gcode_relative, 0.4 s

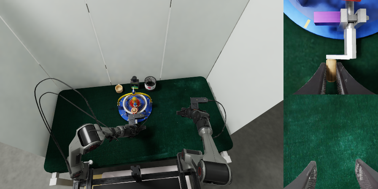R 260 -345 182, 57 -4 -82, -7 -100 0, 51. L 235 -2 40, 43 0 -90, 1 -100 1, 12. Camera -141 -42 1051, 53 -3 -85, -8 -100 -1

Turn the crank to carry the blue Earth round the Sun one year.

T1 G91 G1 X0.0 Y0.0 Z0.0 A0.0 B0.0 C0.0 S52.0
T2 G91 G1 X-0.7 Y-5.1 Z15.0 A0.0 B0.0 C0.0 S6.4
